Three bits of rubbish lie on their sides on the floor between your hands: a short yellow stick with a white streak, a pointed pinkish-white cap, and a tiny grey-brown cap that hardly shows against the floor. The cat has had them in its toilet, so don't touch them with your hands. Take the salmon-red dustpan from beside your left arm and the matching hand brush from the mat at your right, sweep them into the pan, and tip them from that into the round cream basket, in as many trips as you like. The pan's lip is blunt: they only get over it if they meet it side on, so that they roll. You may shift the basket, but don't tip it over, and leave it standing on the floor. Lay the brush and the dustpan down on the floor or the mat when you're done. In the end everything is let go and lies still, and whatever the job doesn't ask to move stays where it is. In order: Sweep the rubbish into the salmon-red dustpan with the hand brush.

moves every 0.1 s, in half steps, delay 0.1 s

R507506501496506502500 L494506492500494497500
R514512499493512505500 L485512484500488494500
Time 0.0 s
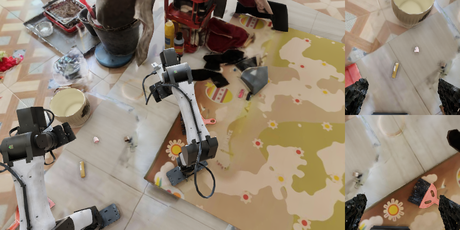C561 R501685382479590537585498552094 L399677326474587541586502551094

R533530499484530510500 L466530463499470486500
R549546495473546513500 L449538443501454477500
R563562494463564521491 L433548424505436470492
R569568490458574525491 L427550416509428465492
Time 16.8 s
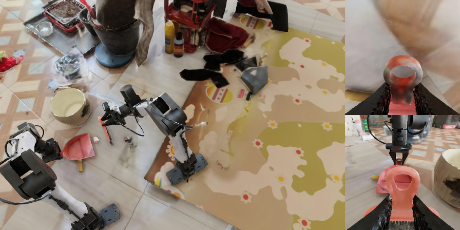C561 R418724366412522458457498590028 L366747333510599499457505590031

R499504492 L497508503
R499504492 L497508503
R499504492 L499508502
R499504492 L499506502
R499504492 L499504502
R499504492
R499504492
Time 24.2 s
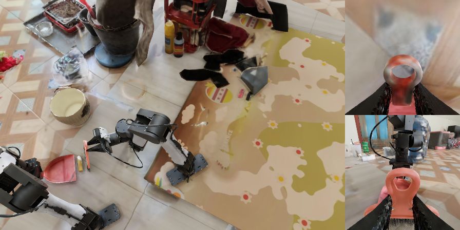C561 R406723335406499466466498594028 L348748309500600496469504595031

R504514498
R502504501
R500502503
hold
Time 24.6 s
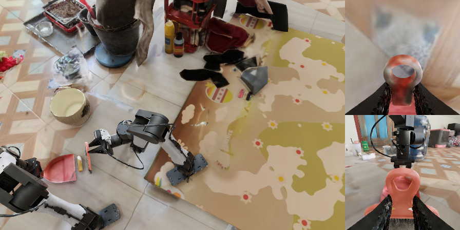C561 R407724334406500467467498594028 L348748309500600496469504595031

hold
hold
hold
R497502497 L503502500498500506490
R491502498 L506504500494500513490
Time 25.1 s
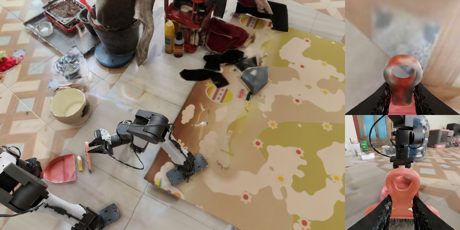C561 R406725335405500467467498595028 L348749309500600496469504595031

R475500492 L503502500494500513490
R461500487 L493492499495500515490
R445500484 L483484496497500516490
R435500487 L481482492497500516490
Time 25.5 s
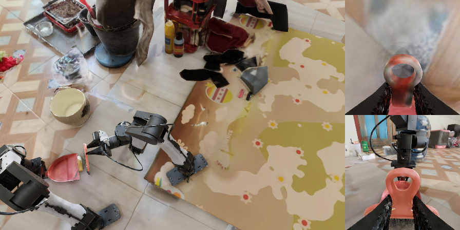C561 R403724331406499466466498594028 L351751311501600495469505595031

R434500494 L481482492498500514490
R437500496498504496490 L480480493497500513490
R440496496498504496490 L480480493497500513490
R440490496500504494490 L484484494497500510490
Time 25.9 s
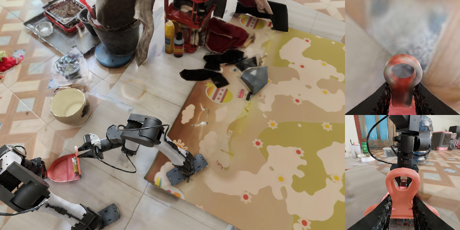C561 R394724329406498466466497594028 L350751310498600494469505595031

R434488494500504494490 L487488497498500509490
R428488491498504493490 L493492499
R446496496498504493490 L496496502
R467506501499504492490
